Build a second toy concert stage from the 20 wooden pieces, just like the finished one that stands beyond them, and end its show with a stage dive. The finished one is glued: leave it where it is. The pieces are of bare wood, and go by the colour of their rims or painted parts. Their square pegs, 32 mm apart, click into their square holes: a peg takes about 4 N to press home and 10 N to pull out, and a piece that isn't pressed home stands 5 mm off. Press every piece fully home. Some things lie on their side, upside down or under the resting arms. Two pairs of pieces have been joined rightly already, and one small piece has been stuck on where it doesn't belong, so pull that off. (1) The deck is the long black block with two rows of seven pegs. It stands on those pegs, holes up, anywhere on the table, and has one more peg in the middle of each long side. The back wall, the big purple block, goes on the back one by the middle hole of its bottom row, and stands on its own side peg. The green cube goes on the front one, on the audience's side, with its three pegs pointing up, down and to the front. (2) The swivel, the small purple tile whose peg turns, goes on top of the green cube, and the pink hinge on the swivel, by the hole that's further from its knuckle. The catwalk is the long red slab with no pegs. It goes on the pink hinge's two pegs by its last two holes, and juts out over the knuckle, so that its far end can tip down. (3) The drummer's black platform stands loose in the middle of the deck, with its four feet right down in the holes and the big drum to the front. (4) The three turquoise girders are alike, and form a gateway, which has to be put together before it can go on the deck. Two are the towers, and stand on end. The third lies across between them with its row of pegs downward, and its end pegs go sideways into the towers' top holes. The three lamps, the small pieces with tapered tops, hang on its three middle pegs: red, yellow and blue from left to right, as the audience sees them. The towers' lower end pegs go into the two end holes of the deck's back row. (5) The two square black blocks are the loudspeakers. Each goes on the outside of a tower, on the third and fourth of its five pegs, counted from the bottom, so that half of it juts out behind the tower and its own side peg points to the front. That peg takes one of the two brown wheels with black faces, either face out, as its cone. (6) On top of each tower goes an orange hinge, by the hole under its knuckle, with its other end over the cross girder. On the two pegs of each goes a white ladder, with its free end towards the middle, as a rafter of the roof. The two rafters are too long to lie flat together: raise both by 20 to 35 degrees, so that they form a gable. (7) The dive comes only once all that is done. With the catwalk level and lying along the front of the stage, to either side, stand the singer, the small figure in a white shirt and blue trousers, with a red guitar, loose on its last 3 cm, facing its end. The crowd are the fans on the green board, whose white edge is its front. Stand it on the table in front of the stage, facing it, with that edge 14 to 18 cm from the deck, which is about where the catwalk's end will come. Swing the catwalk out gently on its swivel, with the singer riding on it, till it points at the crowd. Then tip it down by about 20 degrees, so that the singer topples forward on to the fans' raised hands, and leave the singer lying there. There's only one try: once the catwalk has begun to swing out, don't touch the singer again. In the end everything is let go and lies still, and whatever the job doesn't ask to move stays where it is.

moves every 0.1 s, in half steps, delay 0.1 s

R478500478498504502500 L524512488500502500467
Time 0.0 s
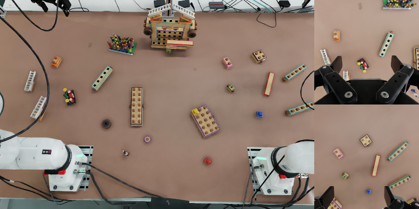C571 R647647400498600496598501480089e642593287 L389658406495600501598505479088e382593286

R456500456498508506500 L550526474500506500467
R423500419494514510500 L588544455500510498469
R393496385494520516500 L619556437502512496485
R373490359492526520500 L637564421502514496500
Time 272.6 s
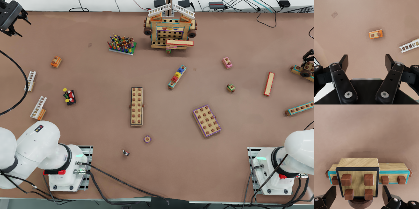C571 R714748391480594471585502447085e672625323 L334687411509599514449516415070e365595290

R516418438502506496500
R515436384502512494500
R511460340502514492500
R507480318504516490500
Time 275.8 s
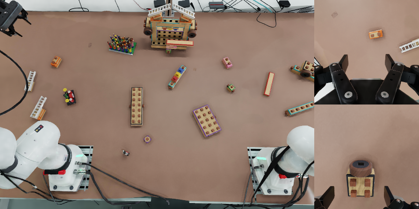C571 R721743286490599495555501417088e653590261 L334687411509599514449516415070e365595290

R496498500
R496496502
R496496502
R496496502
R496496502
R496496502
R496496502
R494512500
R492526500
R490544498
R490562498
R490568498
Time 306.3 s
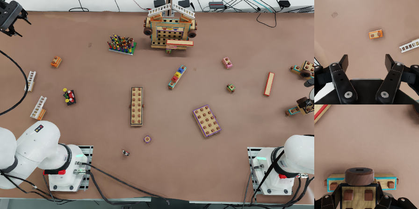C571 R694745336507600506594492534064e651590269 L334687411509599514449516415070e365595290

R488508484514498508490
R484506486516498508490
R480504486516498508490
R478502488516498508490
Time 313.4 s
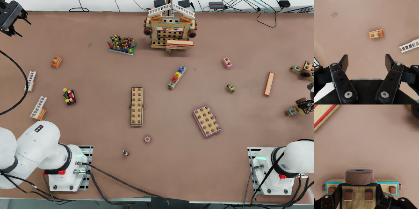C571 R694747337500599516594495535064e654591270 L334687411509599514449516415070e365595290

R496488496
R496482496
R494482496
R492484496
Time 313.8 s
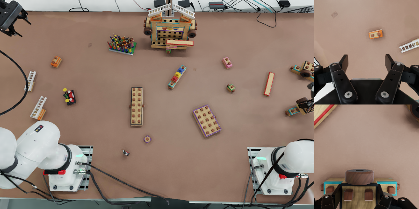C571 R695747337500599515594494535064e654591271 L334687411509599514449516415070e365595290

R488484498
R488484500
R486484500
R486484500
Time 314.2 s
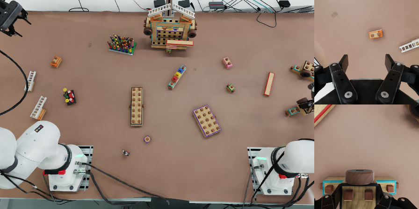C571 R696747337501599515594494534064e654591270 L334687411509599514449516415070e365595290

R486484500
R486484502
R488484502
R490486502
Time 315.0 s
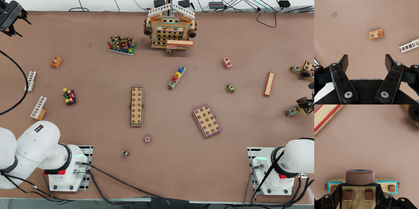C571 R694744337500599517594494533064e653591266 L334687411509599514449516415070e365595290

R504504498
R504504498
R506504500
R506504500
R506504500
R506504500
R506504500
R504504494502500498490
R502506488504500500490
R498508484508498500490
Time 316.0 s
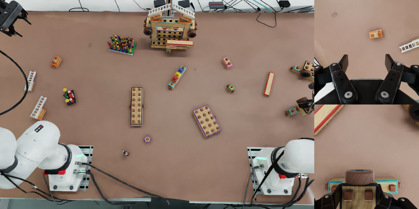C571 R694744337500599517594495533064e653591265 L334687411509599514449516415070e365595290

R494508482512498500490
R488506484514498502490
R482504486516498502490
R480498490516498504490
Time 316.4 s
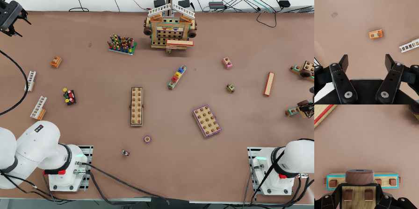C571 R695746333500598519594494533064e655591264 L334687411509599514449516415070e365595290

R476496492518498504490
R476498494516498504490
R476502498512498504490
R478502500508498504490
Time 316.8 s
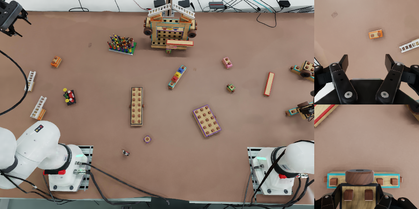C571 R695747331499597524594493533064e657591261 L334687411509599514449516415070e365595290

R480504502506500502490
R482504500
R482504500
R484504498
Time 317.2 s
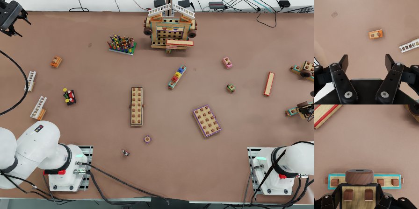C571 R694747332499597525594493533064e658591261 L334687411509599514449516415070e365595290

R484504498
R484504496
R484504496
R484504496
R484504496
R484504496
R484504496
R484504496
R484504496
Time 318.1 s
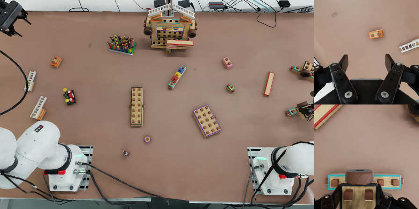C571 R694747332499597526594492533064e658591261 L334687411509599514449516415070e365595290

R484504496
R484504496
R484504498
R484504498
R486506502
R488506504
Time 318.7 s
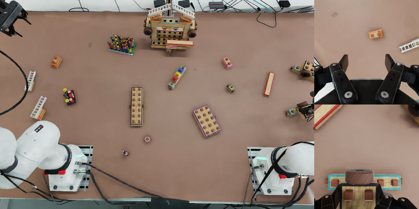C571 R694747332499596526594492533064e658591261 L334687411509599514449516415070e365595290

R490506506
R492506506
R496506506
R498506508
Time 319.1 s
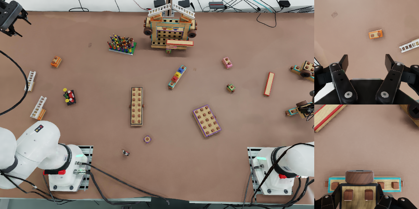C571 R694747333499596528594492533064e659592261 L334687411509599514449516415070e365595290

R502506508
R504506508
R508506508
R512506508
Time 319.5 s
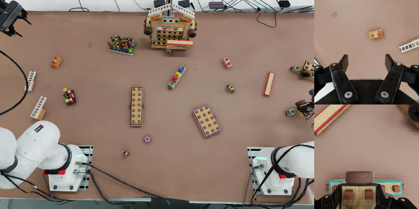C571 R693747335498596528594492533064e660592261 L334687411509599514449516415070e365595290

R514506506
R514504502
R516504500
R516504498
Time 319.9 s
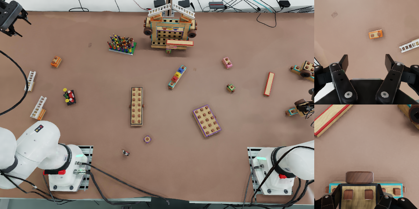C571 R692747336497596529594493533064e661592262 L334687411509599514449516415070e365595290

R516504498
R516504498
R516504498
R516504498
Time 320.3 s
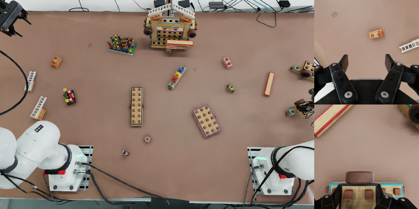C571 R692747336497596529594493533064e661592262 L334687411509599514449516415070e365595290

R516504498
R516504498
R516504498
R516504498
R516504498
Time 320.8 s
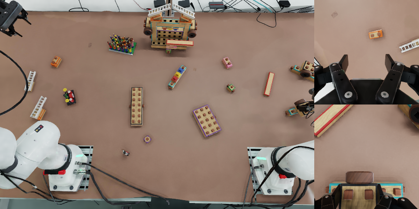C571 R692747336496596528594494533064e661592262 L334687411509599514449516415070e365595290

R516504498
R516500500
R518498500
R518498504
R520500506
R520500506
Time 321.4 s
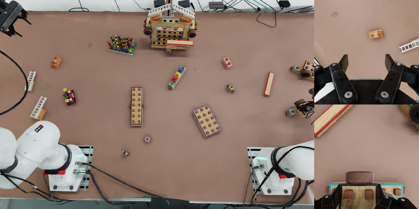C571 R692747336496596528594494534064e661592262 L334687411509599514449516415070e365595290

R518502508
R518502506
R518504504
R518502502
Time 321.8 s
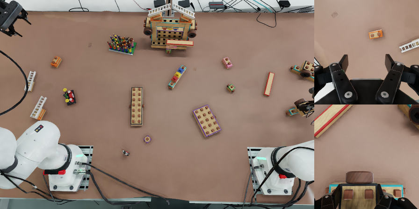C571 R693747337496596528594494533064e661592263 L334687411509599514449516415070e365595290

R518502502
R520502500
R520502500
R520502500
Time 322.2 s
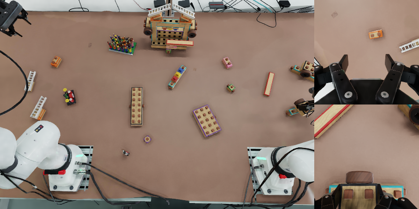C571 R692747337496596528594494533064e661592263 L334687411509599514449516415070e365595290

R520502500
R520500498
R520500498
R520500498
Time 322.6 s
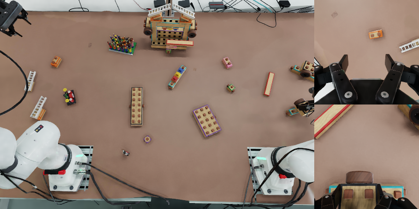C571 R693747337496596528594494533064e661592264 L334687411509599514449516415070e365595290

R520500498
R518500498
R512500498
R506500498
hold
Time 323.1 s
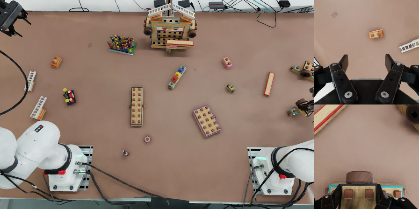C571 R695748337498596527594493534064e661592265 L334687411509599514449516415070e365595290

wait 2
R500500500496500502490
R500500500490500502490
R500502500486500504490
R498504502482502506490
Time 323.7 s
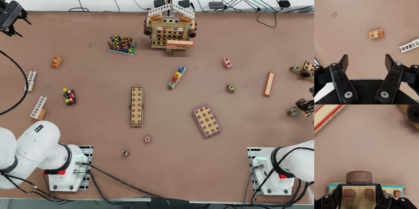C571 R695748337497597524594494535064e659592267 L334687411509599514449516415070e365595290

R496506502486502504490
R494506498488502504490
R492508494492502502490
R490510488494502502490
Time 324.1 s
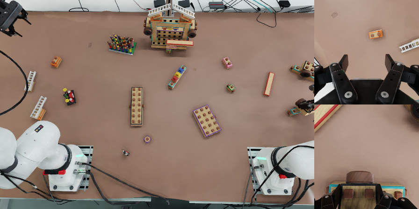C571 R695748338496598519594498535064e657592271 L334687411509599514449516415070e365595290

R488510486
R486512484494502502490
R486512484492502502490
R486514484488502500490
R486512484492502496490
R484512482494500492490
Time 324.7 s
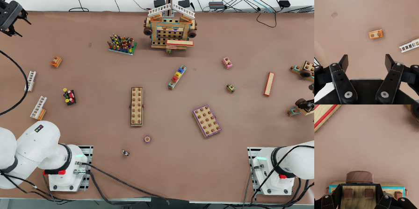C571 R695748338496598518594497534064e657592272 L334687411509599514449516415070e365595290

R486510482502500498490
R486510480510500502490
R488510480508502510490
R488510478504500516490
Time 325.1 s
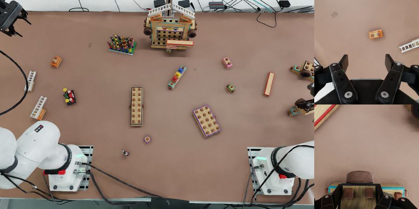C571 R695749338497598519594496535064e656592272 L334687411509599514449516415070e365595290

R488510478496502516490
R488510480488502514490
R488510478484500506490
R488510480482500496490
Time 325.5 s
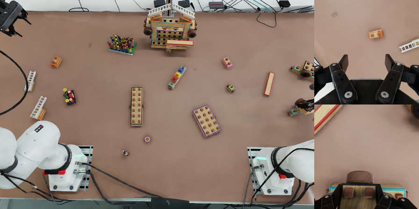C571 R695749339493598518594500534064e657592272 L334687411509599514449516415070e365595290

R488510478490502492490
R486508480500502490490
R488506482504502498490
R488506480506502504490
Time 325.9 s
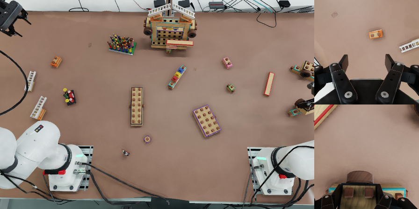C571 R695749338497599514594498535064e656592274 L334687411509599514449516415070e365595290

R492506486504502506490
R498506492506502506490
R498504494504500504490
R500502492
